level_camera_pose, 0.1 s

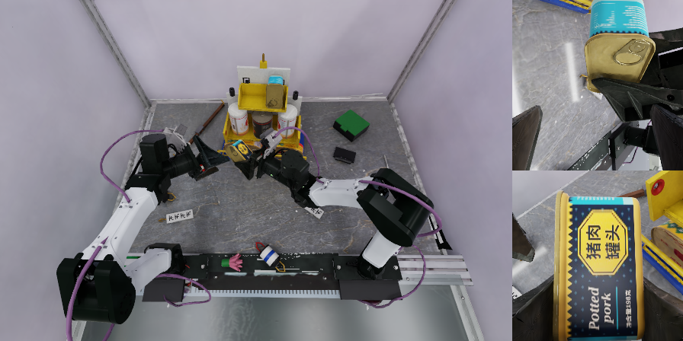R -64 673 421, -80 3 60, 58 27 77, 52. L -139 646 388, 71 39 58, 53 -84 -8, 81. Camera 857, -3 87 49, 100 3 0
R484668355420503560558527577052 L465661347571539558553416492081

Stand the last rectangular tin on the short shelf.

R485669355420504560558527577011 L466658347572537559553416488080
